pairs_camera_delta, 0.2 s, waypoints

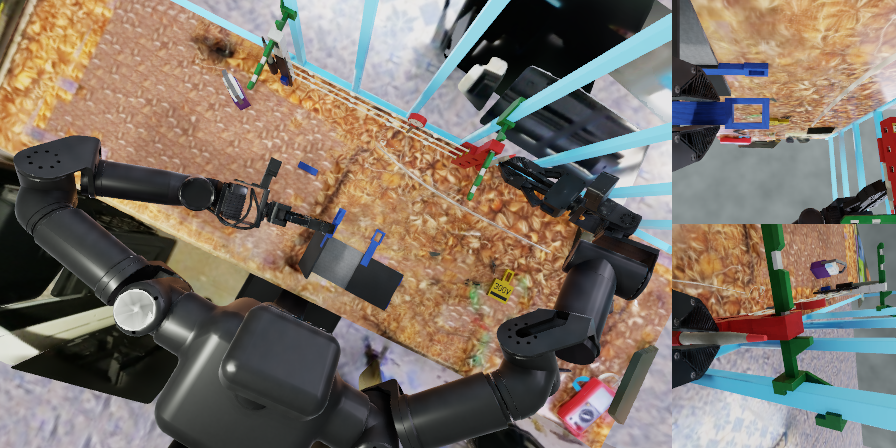R 401 -140 772, -65 -59 49, 66 -75 -2, 11. L -20 10 869, 92 28 28, 25 15 -96, 22. Camera 996, 0 2 -100

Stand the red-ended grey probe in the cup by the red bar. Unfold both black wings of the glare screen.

R: position x=-1 y=+0 z=+2 rotation rx=+0.1 ry=+0.1 rz=+0.0 grip=-11 | L: position x=+0 y=+0 z=+0 rotation rx=+0.1 ry=+0.0 rz=+0.0 grip=-6
